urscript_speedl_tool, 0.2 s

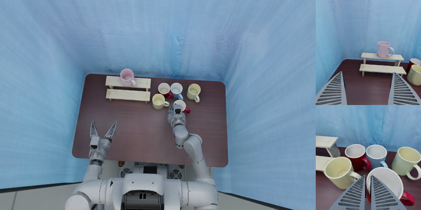R 112 1298 414, -4 68 73, 100 -1 7, 11. L -294 1189 276, 2 38 93, 100 -3 -1, 119. Camera 1412, 1 95 31, 100 -1 0

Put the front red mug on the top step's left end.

speedl(in_tool([0.095, -0.075, -0.165, 0.23, 0.16, -0.25]), a=5) # right
rq_move(255) # right
speedl(in_tool([0.000, 0.000, 0.000, 0.00, 0.00, 0.00]), a=5) # left
rq_move(3) # left
